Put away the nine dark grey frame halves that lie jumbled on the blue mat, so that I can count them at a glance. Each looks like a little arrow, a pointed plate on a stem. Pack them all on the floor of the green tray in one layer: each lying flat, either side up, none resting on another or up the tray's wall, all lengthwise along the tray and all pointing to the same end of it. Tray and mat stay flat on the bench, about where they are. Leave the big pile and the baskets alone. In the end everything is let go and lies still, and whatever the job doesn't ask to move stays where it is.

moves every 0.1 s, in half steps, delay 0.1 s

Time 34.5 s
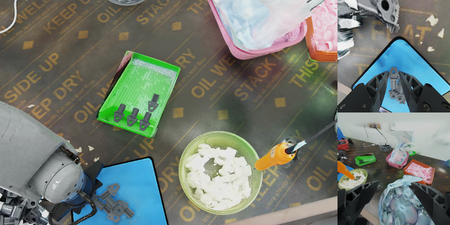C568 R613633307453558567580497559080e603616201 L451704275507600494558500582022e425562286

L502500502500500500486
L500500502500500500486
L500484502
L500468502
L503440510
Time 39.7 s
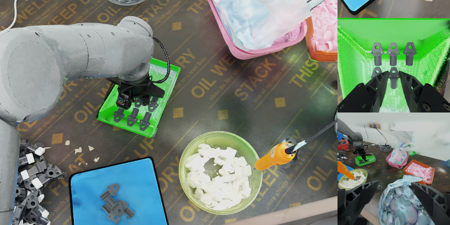C568 R613633307453558567580497559080e603616201 L477704340499600497406500534022e449581294

hold
L500498500500500500514
L500498500500500500510
L500478500500500500507
L500458500
L498420498502482500500
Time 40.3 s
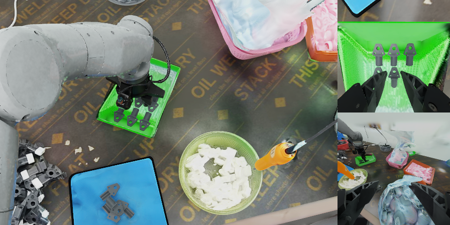C568 R613633307453558567580497559080e603616201 L477700340499600496406500534032e449577293

L495394489502464502500e495404475
L490408467504438504509e494400467
L483436442504418504509
L475472421499412506505
L477488423501410506500
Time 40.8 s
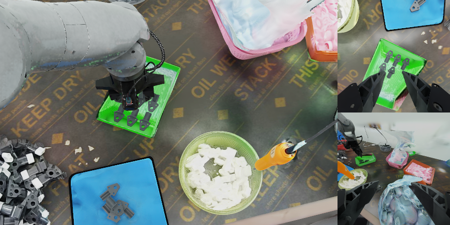C568 R613633307453558567580497559080e603616201 L474683327499600497406498465039e445559287

L481500421502410504500
L483500423500412504500e447484488
L483502425500412504500e436494493
L491502424500410502500
L491506424500412502500
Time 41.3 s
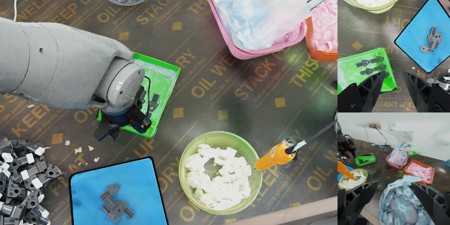C568 R613633307453558567580497559080e603616201 L470684309497600497464497407039e433556284

L489506426502412502500
L487514422502412502500e409544499
L489522418500412502500e411556500
L492536411498410500500
L488544412500412500500
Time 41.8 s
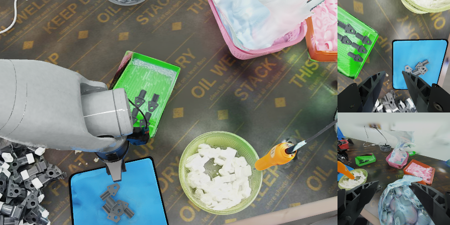C568 R613633307453558567580497559080e603616201 L466690291497600498546500411039e420563284

L487546426500438502500
L487544442498464502500
L496526469500484500500
L498510486
hold
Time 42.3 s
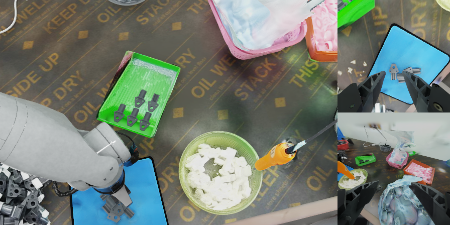C568 R613633307453558567580497559080e603616201 L465697282497600498566500425039e416571286

hold
hold
L498518500502498496495
L498538500505498493495
L495538495
L496530496
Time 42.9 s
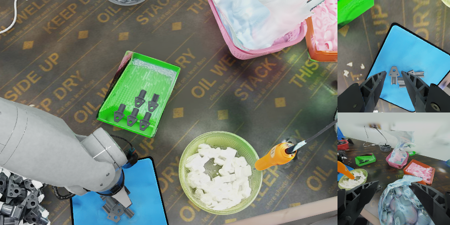C568 R613633307453558567580497559080e603616201 L464702282500600500566500425035e415574286

L500514500500500500473e519500508
L500504500500500500473e519492506
L498498502500500500484
L500500502500500500486
L502500502500500500486
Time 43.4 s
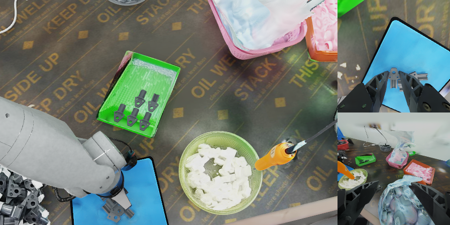C568 R613633307453558567580497559080e603616201 L464704282500600500566500425023e417574287

L502498502500500500486
L500482500
L502466500
L503438510
L504420519
L506434533
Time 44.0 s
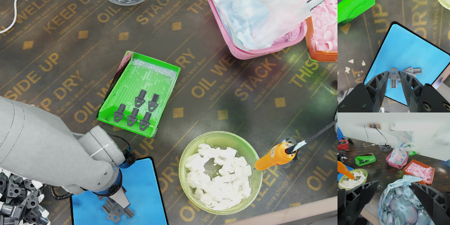C568 R613633307453558567580497559080e603616201 L464693283500600499566499425023e415568284

L507456541
L503478529
L502490514
hold
hold
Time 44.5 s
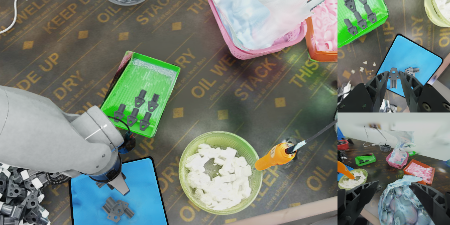C568 R613633307453558567580497559080e603616201 L465688288500600499563499423023e415562281

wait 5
L501492524500526500490
L502484549502550502490
L504480571504570502490
L506482573502584502490
L502484571502586504490
L500486568502588504490
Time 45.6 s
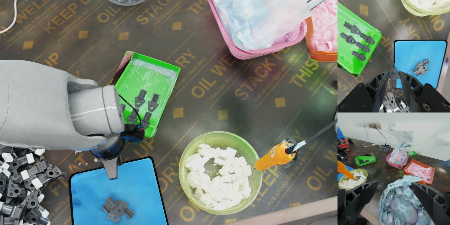C568 R613633307453558567580497559080e603616201 L466684301500600500507500400023e418560282

L498490566499588506490
L495494564499586506490
L495496564501586506490e539496509
L495498562501586506490e527506511
L501504559498586504490
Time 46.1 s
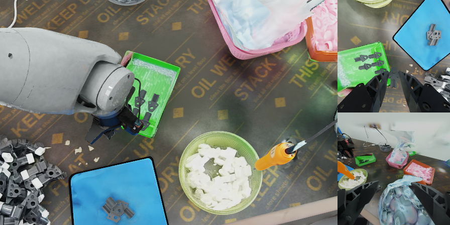C568 R613633307453558567580497559080e603616201 L467682318497600501426499433023e431556284

L501508559498586504490
L499512562497586506490
L501514563497586506490
L502520567496586504490e511550525
L504526571496586504490e505562527
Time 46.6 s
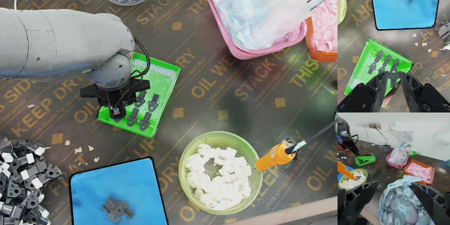C568 R613633307453558567580497559080e603616201 L467685335494600502401494508023e437563288

L509530563496562502490
L508530551496540502490
L507520527498518500490
L503510508
L504504498
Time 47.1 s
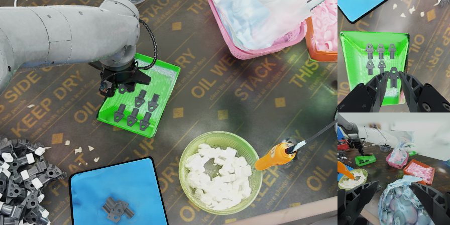C568 R613633307453558567580497559080e603616201 L468689343494600502406493532023e439573292

hold
L502502498
L502502498
L502502498
L502502498
L502502498
L502502498
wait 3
L502524500
L502546500
L500560496
L496558498
L498544500e528522505
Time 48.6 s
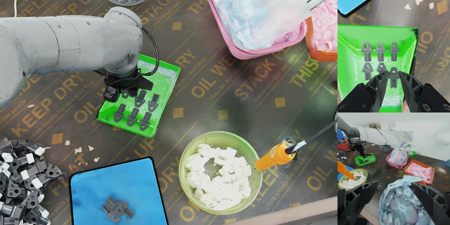C568 R613633307453558567580497559080e603616201 L469700343495600502406494532023e441578294

L498530500e530510503
L492512503
L492504501
hold
hold
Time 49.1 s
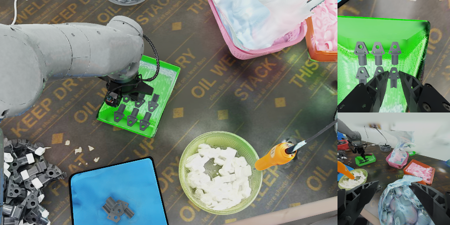C568 R613633307453558567580497559080e603616201 L468703343494600502406494533023e444580294

L498500502500500502514
L498498502500500502510
L498480500502500500507
L496462500
L495424495502492500500e502428484
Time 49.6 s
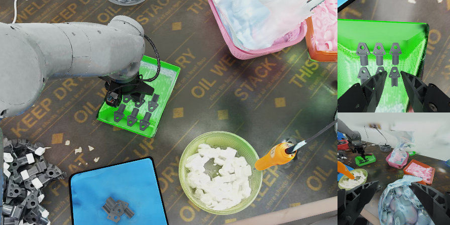C568 R613633307453558567580497559080e603616201 L469700343494600502406493533032e444576293

L495394487500486500500e499406474
L488408448504472502509
L489438404504456500509
L487476370500448500505
L487494368502442500500e457452469
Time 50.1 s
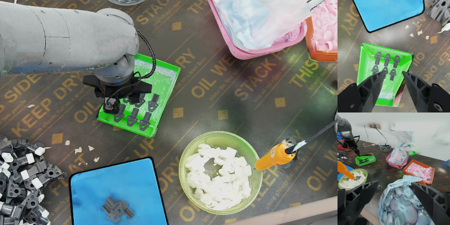C568 R613633307453558567580497559080e603616201 L468683326494600502400494501040e440557286

L486504361500438500500e448470476
L492504358500438498500
L490510362500440498500
L490516362500442498500
L491532370500448498500e446544512
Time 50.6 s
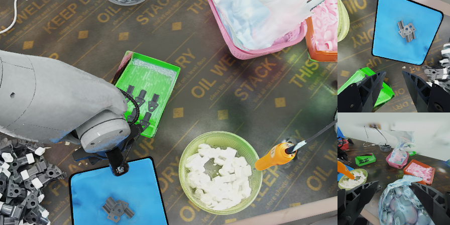C568 R613633307453558567580497559080e603616201 L464686293494600502416496446040e431554282

L495548373498454498500e442576527
L500550401496470498500
L500544430496486500500
L500524468498494500500
L500508484
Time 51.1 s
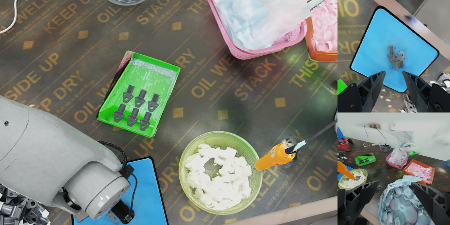C568 R613633307453558567580497559080e603616201 L464696273494600501431496428040e423565287

hold
hold
L500518498502500496485
L502536496507500495485
L497536494504500498491
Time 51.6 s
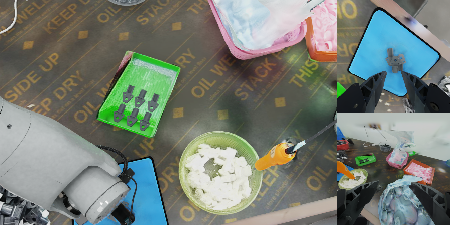C568 R613633307453558567580497559080e603616201 L464699274496600503431500428027e423568288

L497528494
L498514500500500500482
L498506500500500500482e512500503
L500502500500500500490e512496501
L500500502500502502494
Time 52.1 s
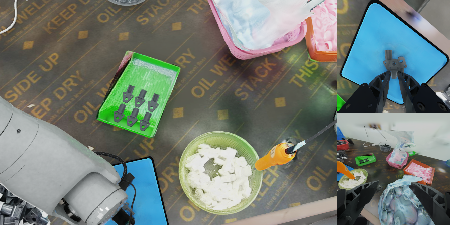C568 R613633307453558567580497559080e603616201 L464703273497600504431500428015e424572289

L500500502500500500494
L500500500500500500494
L498484500
L498470500
L503446510
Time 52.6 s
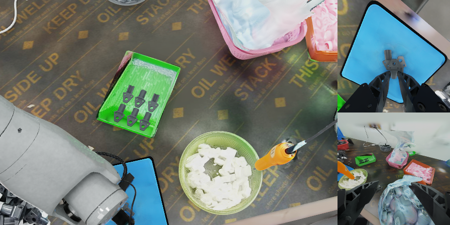C568 R613633307453558567580497559080e603616201 L464700272496600503431500428015e424569288

L508430519
L510440533
L512460538
L507480525
L503492512
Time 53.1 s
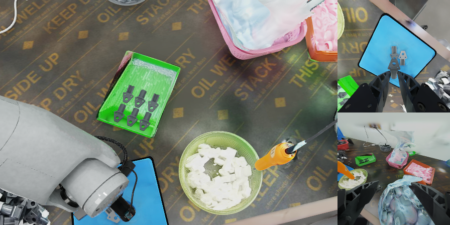C568 R613633307453558567580497559080e603616201 L466689278496600503431500428015e424558283

hold
hold
L509492529500508500490
L519486559500518500490
L532478604504534498490
L540476625504546496490
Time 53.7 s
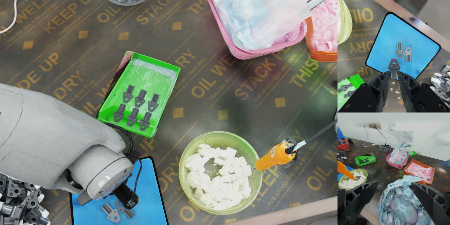C568 R613633307453558567580497559080e603616201 L471686290499600502418500442015e427556283

L542476642506552497490
L544482642506558499490e526514515
L544488642508560499490e525530523
L546496636506560497490
L545506634506560499490
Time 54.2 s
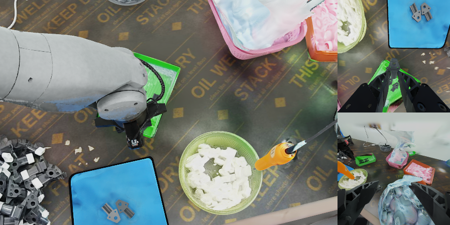C568 R613633307453558567580497559080e603616201 L480683321503600506401503488015e436559286

L546512636506558499490
L545522630506550499490
L543530630506544499490e551598532
L533530598504526500490
L526526570502510498490
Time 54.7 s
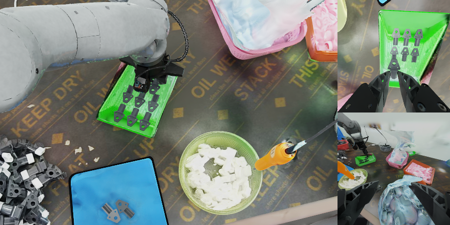C568 R613633307453558567580497559080e603616201 L490688352506599508405503531015e446575293

L516514534
L505506513
hold
hold
hold
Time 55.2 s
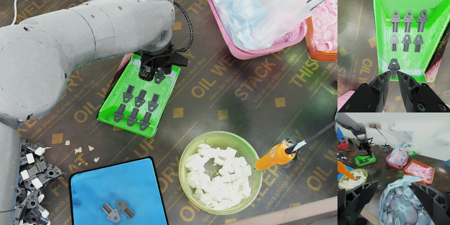C568 R613633307453558567580497559080e603616201 L492690356507599509406504533015e451584294

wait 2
L500524500
L500546498
L500560496
L500558498
L500542500e524526499
L500528500e525514497
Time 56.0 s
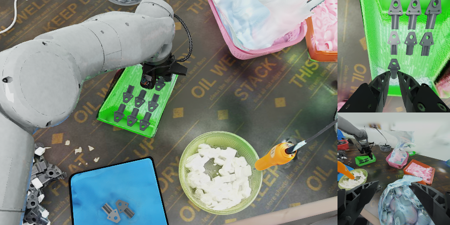C568 R613633307453558567580497559080e603616201 L493701355508599508406505533015e453590294

L496512504
L496504504
hold
hold
hold
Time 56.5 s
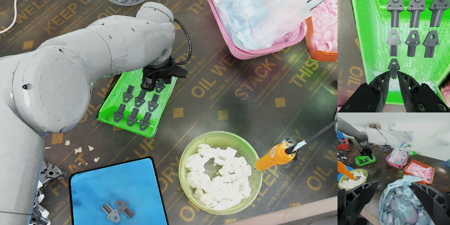C568 R613633307453558567580497559080e603616201 L492703356507599509406503533015e455591294

hold
L500500500500500500514
L500498500500500500510
L500478500500500500507
L500456500
L493414489500492500500
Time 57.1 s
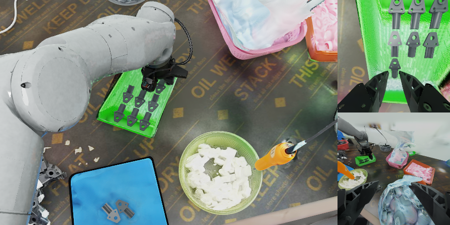C568 R613633307453558567580497559080e603616201 L493697355507599508405504532024e453583293

L487384474500484500500e476380485
L472408432502474502517e463370475
L454450394500466504517
L448486361494458503510
L452496363498454504500
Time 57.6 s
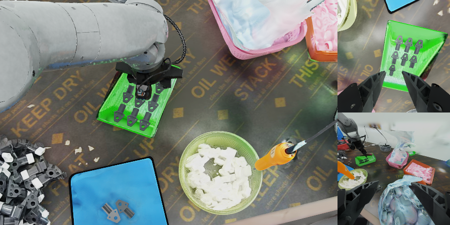C568 R613633307453558567580497559080e603616201 L485683337504600509400503505040e445563289

L450502359498452504500
L450502359496450504500e438468477
L450502361498450502500e432482480
L456504360498450500500
L456508358498452502500
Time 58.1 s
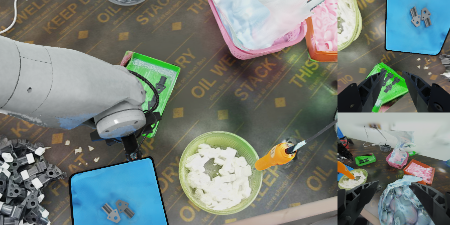C568 R613633307453558567580497559080e603616201 L472685303497600509409501459040e432556284

L456510362500454502500
L457528366500460502500e441550509
L459546368498464502500e441584523
L472552396496476500500
L480546427494488499500
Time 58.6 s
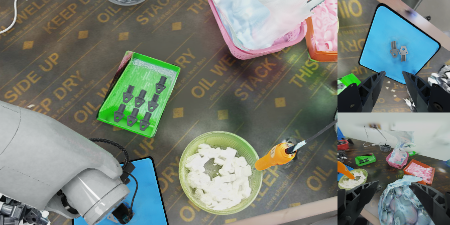C568 R613633307453558567580497559080e603616201 L462693274492599509428501431040e421564285

L490526465496494500500
L496508483e504508504
Le508496501
hold
hold
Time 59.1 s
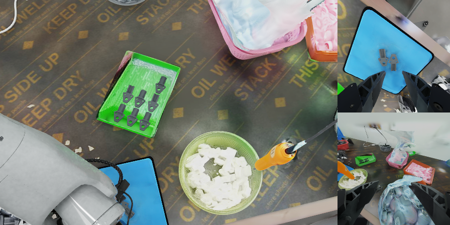C568 R613633307453558567580497559080e603616201 L461696269492599507430500429040e420571288

hold
L498522504502498502485
L497546506504496502485
L496546502502498502490
L496534498e537514514
